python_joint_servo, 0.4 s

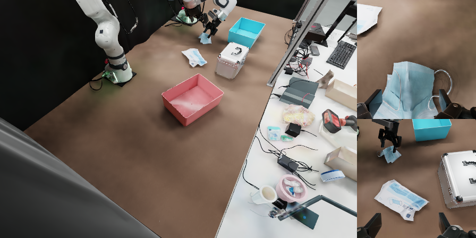R joints 33 -16 1 -134 35 135 -69, 409 -157 354, 7 53 -85, 99 -14 -1, 88. L joints -18 12 -5 -148 -52 133 152, 296 282 48, -39 -48 -79, -78 63 0, 88. Camera 859 -1158 865, -29 50 -82, 85 52 2
right.servo_j([0.580, -0.273, 0.026, -2.334, 0.609, 2.361, -1.205])
right.gripper.move(0.088)
left.servo_j([-0.311, 0.203, -0.088, -2.575, -0.906, 2.327, 2.647])
left.gripper.move(0.088)

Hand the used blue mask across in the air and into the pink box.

left.servo_j([-0.309, 0.196, -0.088, -2.578, -0.904, 2.322, 2.647])
left.gripper.move(0.015)
